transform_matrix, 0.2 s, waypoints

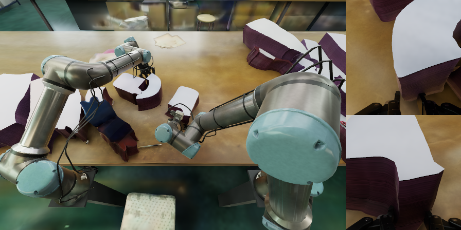R 356 -66 23, 61 -33 -72, -47 -88 1, 48. L 736 157 29, -37 -42 -82, -64 76 -11, 31. Camera -112 -2 762, 58 0 -81, 0 -100 0
right matrix: 0.633 -0.473 0.613 0.356 -0.335 -0.881 -0.334 -0.066 0.698 0.006 -0.716 0.023; gripper: 0.048
left matrix: -0.675 -0.636 -0.373 0.736 -0.486 0.764 -0.425 0.157 0.556 -0.105 -0.825 0.029; gripper: 0.031

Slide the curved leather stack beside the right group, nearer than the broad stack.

right matrix: 0.620 -0.505 0.600 0.371 -0.358 -0.863 -0.356 -0.087 0.698 0.006 -0.716 0.023; gripper: 0.008
left matrix: -0.670 -0.624 -0.403 0.721 -0.478 0.777 -0.410 0.136 0.569 -0.082 -0.818 0.027
